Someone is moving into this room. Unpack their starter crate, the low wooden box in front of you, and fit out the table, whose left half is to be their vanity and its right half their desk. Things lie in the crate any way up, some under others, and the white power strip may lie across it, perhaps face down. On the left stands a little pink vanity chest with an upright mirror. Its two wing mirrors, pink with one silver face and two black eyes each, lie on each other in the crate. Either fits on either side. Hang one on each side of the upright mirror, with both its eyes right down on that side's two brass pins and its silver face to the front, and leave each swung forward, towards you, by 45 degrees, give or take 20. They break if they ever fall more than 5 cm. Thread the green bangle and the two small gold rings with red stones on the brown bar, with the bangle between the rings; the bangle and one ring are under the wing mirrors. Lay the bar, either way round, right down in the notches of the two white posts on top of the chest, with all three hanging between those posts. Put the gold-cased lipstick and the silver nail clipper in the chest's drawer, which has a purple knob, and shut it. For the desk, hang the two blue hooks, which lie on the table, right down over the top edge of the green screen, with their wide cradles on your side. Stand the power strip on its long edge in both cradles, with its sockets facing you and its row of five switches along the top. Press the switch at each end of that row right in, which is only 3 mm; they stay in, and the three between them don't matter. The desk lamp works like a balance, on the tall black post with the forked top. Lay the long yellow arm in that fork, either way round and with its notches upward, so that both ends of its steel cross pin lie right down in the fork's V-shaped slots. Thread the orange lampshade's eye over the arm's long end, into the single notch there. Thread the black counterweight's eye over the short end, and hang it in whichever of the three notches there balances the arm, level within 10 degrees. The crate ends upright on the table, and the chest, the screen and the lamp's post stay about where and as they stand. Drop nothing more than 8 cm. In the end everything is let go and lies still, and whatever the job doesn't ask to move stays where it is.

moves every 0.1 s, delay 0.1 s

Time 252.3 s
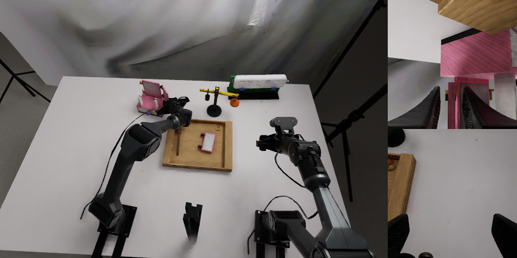C559 R576681346498581558600502501084 L470713416457550575413500450022

L518479471
L514482478
L507487485
L503491488
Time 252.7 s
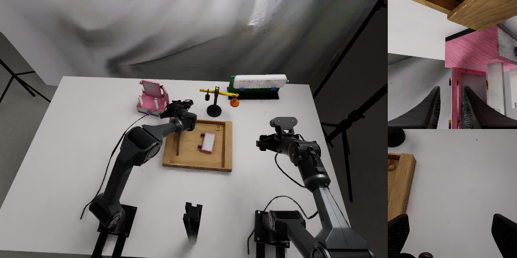C559 R576681346498581558600502501084 L475709409458550576413500451022

L502491489
R487504507498493498508 L501489486501494493500
R474509513495485496508 L499487483503489486500
R464512517493480494500 L494487481504486482500
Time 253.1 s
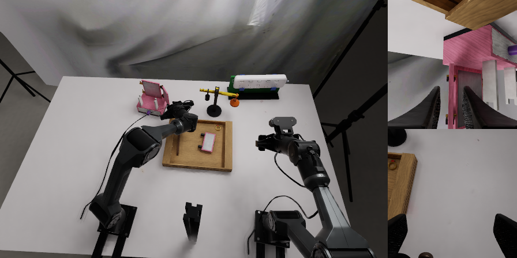C559 R574681346497582558600501504090 L476707406457552574414503449022

R462514518492478493500 L490487480504484481500
R473512513494485494500 L492491485503488487500
R473512512494485494500 L490491486503488487500
R469514512493483494500 L487490485503487486500
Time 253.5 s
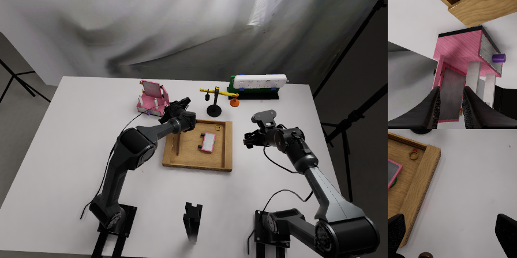C559 R564685352490586550597497524092 L474704401457557570424520438022

R475512509494485495500 L489491487502489488500
R474513509494485495500 L488491487503489488500
R473513508494486495500 L487491488503489488500
R471513508494486495500 L487492488503489488500
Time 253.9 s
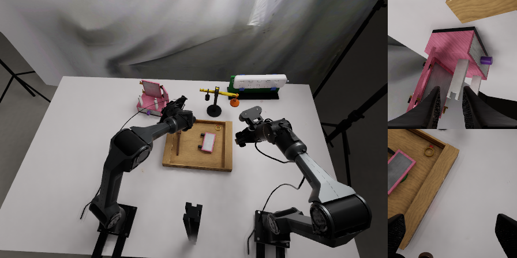C559 R556688356488589543592493540092 L471701398457561566435530430022

R481510504495490497500 L492494492502492491500
R485509503496491497500 L494495493502494492500
R486508503496492497500 L494495493501494493500
R484508503496492497500 L494495493501494493500
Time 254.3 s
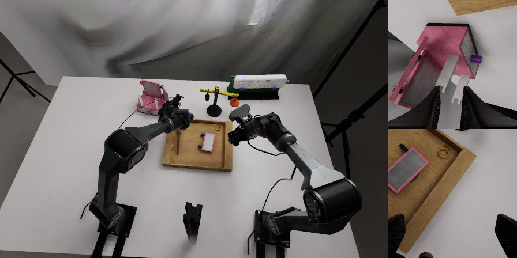C559 R549691359486592538586492550092 L468700395457564564444537425022

R486508502497493498500 L495495494501495493500
R488507501497494498500 L496496495502496494500
R490507501497495498500 L496497495502496494500
R490506501497495498500 L497497496502497495500
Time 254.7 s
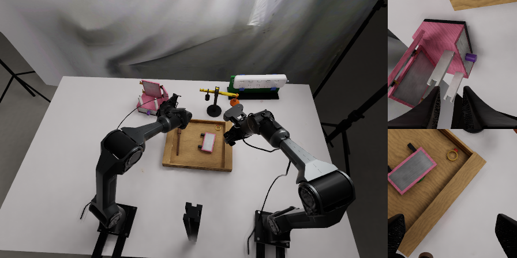C559 R545692360486593535582491556092 L466699394457566562450540423022

R490506501497495498500 L498496496501497495500
R491506500497495498500 L498496497501497495500
R494505499498497499500 L499497497501498496500
R497504499 L499498498501498497500
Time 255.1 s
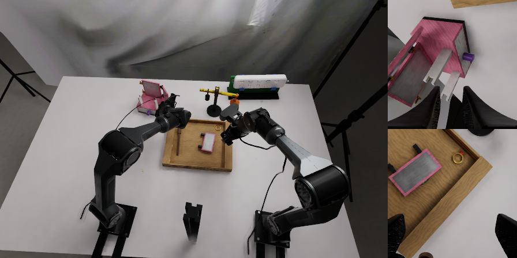C559 R543693361486593533580491560092 L465698393458567561454542422022

R498503499 L500498498
R498503499 L500498499
R498503499 L500498499
R498503499 L500498499
R499502499 L501498499
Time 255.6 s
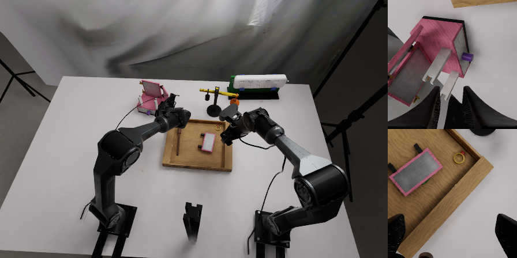C559 R543694361486594532579491560092 L465698393458567561455543422022

R499501499
hold
hold
hold
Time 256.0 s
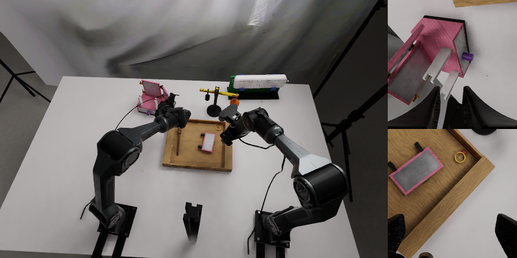C559 R542694361486594532579491561092 L465698393458567561456544421022

R487506503498493498500 L495497495501496495500
R473512507496487495500 L490495490502492489500
R473513507496487495500 L489495491502491489500
R471515507496486495500 L488494490503490488500
R469516508496484494500 L487494489503488487500
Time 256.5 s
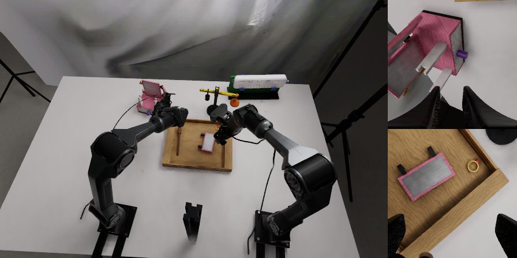C559 R535698363486596526571491570092 L462696390460570559467549419022

R474513506496486495500 L489495490502490489500
R473515506496485495500 L488494490502489487500
R470517506496483494500 L487494488503489486500
R475514505497486495500 L489495490503490488500
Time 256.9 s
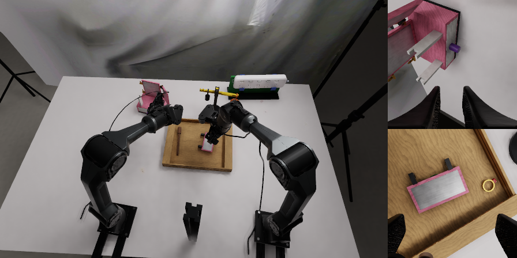C559 R526703366488597519557491582092 L458694386463574556484554417022

R473517504496485495500 L489495489503489487500
R472520505496483494500 L488494488503488486500
R478516504497486495500 L490496491502490489500
R480520503496484494500 L488495490503489488500
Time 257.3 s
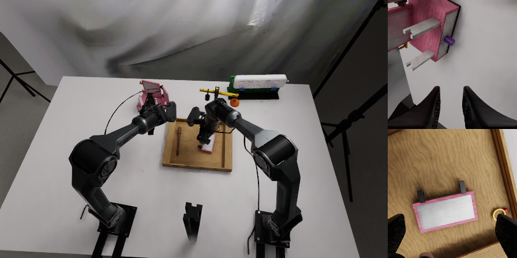C559 R516709369491599513540492591092 L453691382467578553503557418022

R481524503495482493500 L487494487503488485500
R487518503497487494500 L485492484504485483500
R495510500498493497500 L484492484505484482500
L485492484505484482500
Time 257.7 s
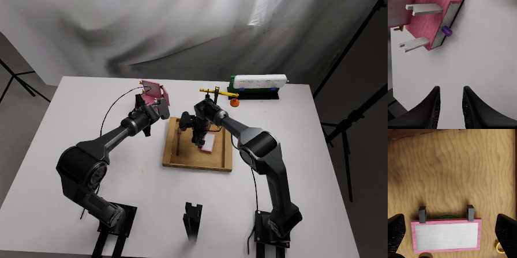C559 R510717370494600507524495597092 L448689378472581551525558422022

R502497501 L485493484505484482500
R502497501 L485493484505484482500
R502498501 L486493484505484482500
R502498501 L486493484505483482500
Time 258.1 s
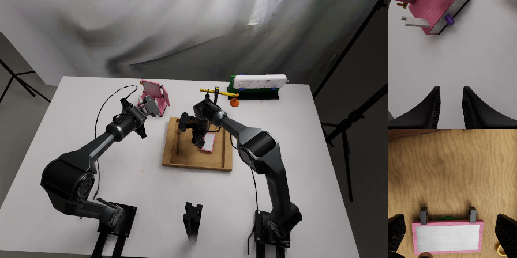C559 R510717370495600506523495597092 L442686372479583551550554432022

R501498501 L487493484505483482500
R501498500 L487493484506483482500
L487493484506484482500
L487493485506484482500
